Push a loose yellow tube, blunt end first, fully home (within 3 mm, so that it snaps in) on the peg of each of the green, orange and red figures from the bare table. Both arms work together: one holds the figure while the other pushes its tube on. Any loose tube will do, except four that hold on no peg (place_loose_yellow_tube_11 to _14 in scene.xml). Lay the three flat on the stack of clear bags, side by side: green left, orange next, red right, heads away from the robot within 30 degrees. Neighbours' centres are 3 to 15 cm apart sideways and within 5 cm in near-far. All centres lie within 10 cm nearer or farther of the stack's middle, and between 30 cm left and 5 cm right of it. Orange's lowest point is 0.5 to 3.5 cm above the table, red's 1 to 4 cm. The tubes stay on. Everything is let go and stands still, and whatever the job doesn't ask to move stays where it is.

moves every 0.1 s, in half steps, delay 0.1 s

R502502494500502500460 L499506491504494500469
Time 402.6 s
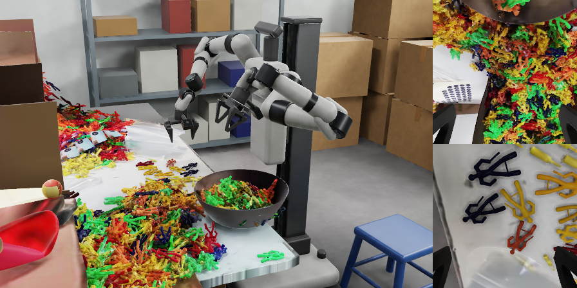C520 R463675738502600502406502465089e492587807 L504626637449584483536503407089e598621630

R505506491501504498460 L499512478510484502469
R510512474501506498460 L499530451521466501480
R515518461499510497464 L498544431530452500500
R521524444499512497480e455536454 L499560406540434500500
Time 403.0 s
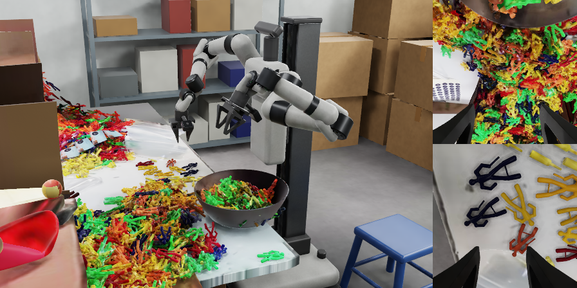C520 R465677733503600501404503471023e488591802 L503633628454587483557515419056e600624632

R525528439500516496493e453546444 L497566392546424502500
R523526432500514496500 L500574385549420501500
R520524429499514497500 L499572387549420501500
R528532436500516494500 L499572387547420500500e487528500
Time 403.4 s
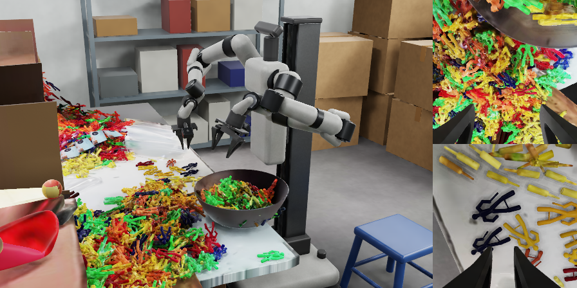C520 R468681723504600501402504480018e481601794 L502645609460591489587533462056e602628633

R533532433499516491500 L498572386547420500500e479528492
R531532433498516493500 L502562390542420503500
R531532433500516494500 L508556388538418501500
R527532440501514496500 L526566414535418498500
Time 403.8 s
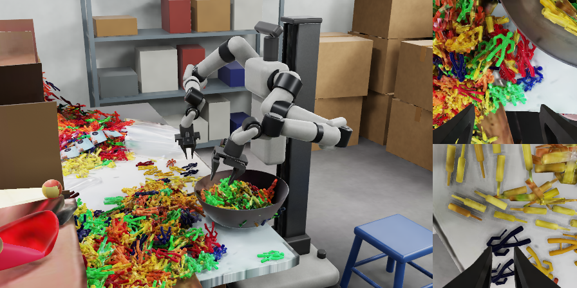C520 R474687711509600500401509492018e477615782 L503659588464593498590535525056e600631633

R517532442501512498500 L546574434531416492500
R515542459499510497500 L570572456521412489500e512530524
R515548471500506496500 L588576471516410485500e515534529
R509544488e495496479 L597580485519412484500
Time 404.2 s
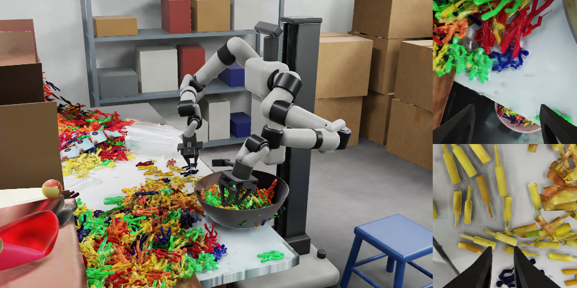C520 R477696702511599500401511500018e476621773 L517675576476597494553519583056e600633634

R502536494e490476481 L602578483518410481500
R494514498 L601580486518412479500
R490502492 L600578490517412478500
R498500495 L585562485513424481500
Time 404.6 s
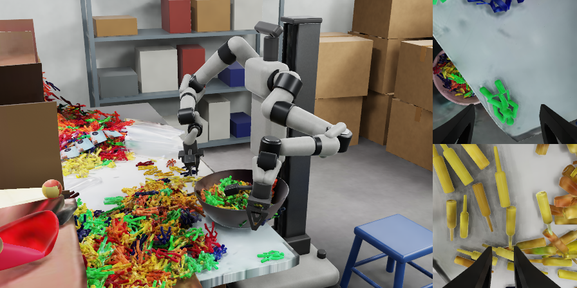C520 R477699702511599500401511500018e475620771 L535690575491600497502503600056e600635635

Re492470488 L572550480507434486500
Re490462488 L545528483503456491500
R492496499 L530518488502472494500
R493496495 L514506492501488498500
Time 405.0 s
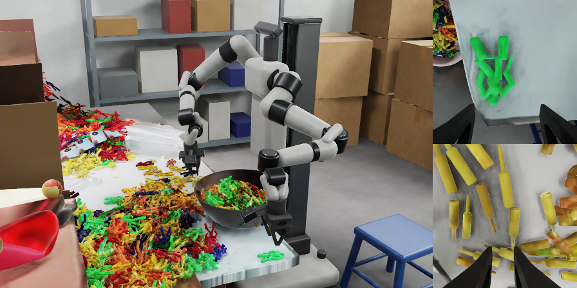C520 R477699702511599499401511500018e474617770 L545697573499600501470499595056e598635633

R504502501 L507504494
L503502497
L505502498
L505504498
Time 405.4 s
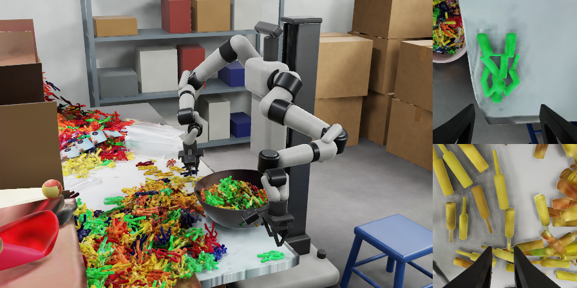C520 R477699702510599500401510500018e474616770 L545697573499600500469499595056e597635633

L505504498
L504502500
hold
hold
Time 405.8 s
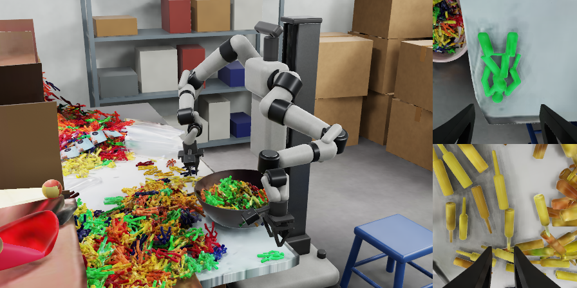C520 R477699702510599500401510500018e474616770 L546697572499600500468499595056e597636633

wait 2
R501510498 L501508496
R499516497 L502516494500498500500
R499532497 L504536495500496500500
R499544497e500502483 L503548492
R504544500e500500483 L500548494
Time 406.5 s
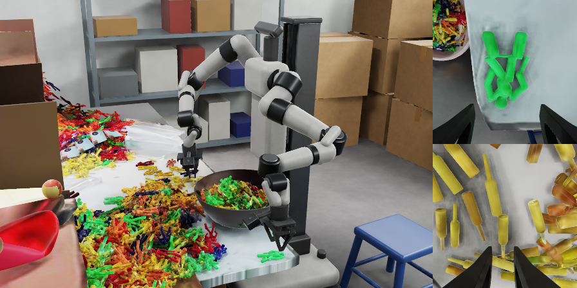C520 R476705701510600499400510500018e474616768 L547704571500600500466500594056e596638633

R503532499 L498540495499498502500
R496512492 L496522494
R499506497 L497512497
R503504499 L499504497
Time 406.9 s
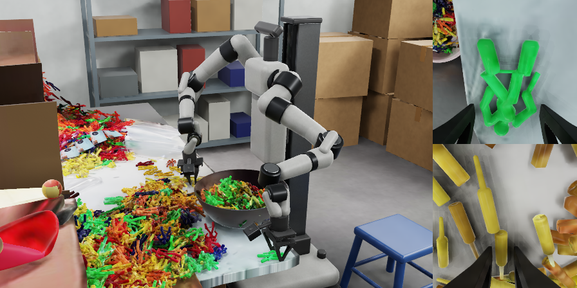C520 R476709701510600500400510500018e474617766 L547709571499600500465500594056e594641634

R502504501
R502504501501500498495 L498502499500502500495
R504502501501500498495 L498502499500502500495
R504502501501500498491e498492495 L498502499500502500490
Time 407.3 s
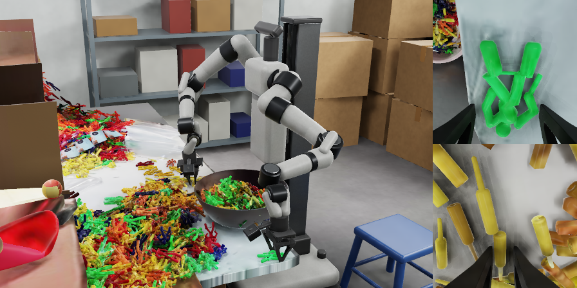C520 R475709701509600500400509500014e474617766 L547709571499600500465500594052e594641634

R504502500501500498493e498492495 L500502500500500500490
R504502500501500498494 L500502500500500500490
R504502501500500500495 L502502501501500498490
R504502501500500500495 L502502501501500498492
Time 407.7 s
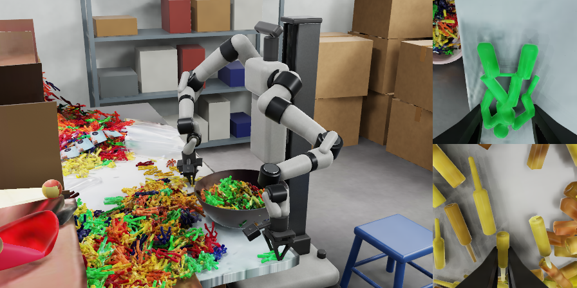C520 R475709701509600500400509500008e474616766 L546709570499600500465500594041e594641634

R504502501500500500495 L502502501500500500495
R504502501500500500505 L500502500500500500495
R504502501 L500500500500500500505
R504502501
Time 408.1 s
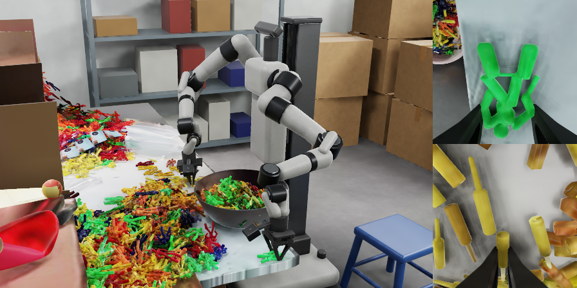C520 R475709701509600500400509500008e474616766 L546709570499600500465500594041e594641634

R504492501 L500492500
R504484501 L500482500
R498460499499498502500 L494462504502502501500
R485440501500496506500 L485442505504504501500
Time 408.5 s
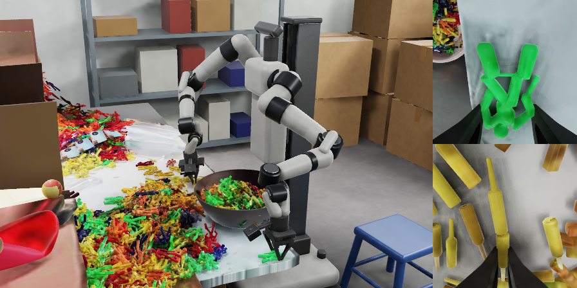C520 R478705701512599500401512499008e473613766 L547706571501600500466500594041e594638632

R469424497499486515500 L454422509506510502500
R459422495499478521500 L433416514508516501500
R451430495500464530500e493406489 L402418521510526502500
R444440496501454537500e499398485 L383420521509530503500
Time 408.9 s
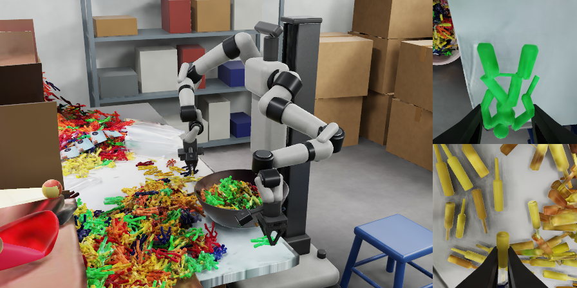C520 R474694701502600501401502485007e473603766 L537693573500600505475496597041e591629626

R437442487497448542500 L369420526511532504500
R438440477495446543500 L369420526513532505500e419394442
R440444482495446541500 L370414529514530507500e416386452
R440446482498446540500 L375406522511526510500
